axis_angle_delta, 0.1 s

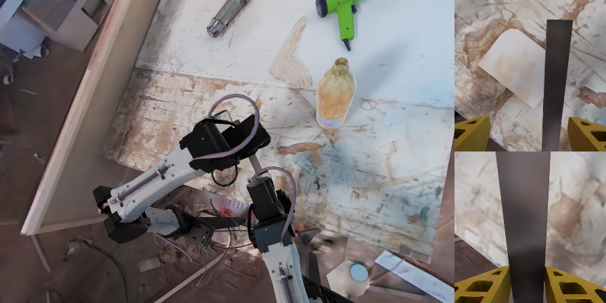R 210 -26 76, 26 29 -92, 72 -70 -1, 23. L 301 103 192, 27 29 -92, 70 -71 -2, 58. Camera 206 -146 833, 11 38 -92, 40 -86 -31

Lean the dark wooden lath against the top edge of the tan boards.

right position: 0.5 1.9 1.3; rotation: 0.61 -0.79 0.01 2.7; gripper: 0.0
left position: 0.5 -0.6 0.6; rotation: 0.23 -0.87 0.43 2.2; gripper: 5.8
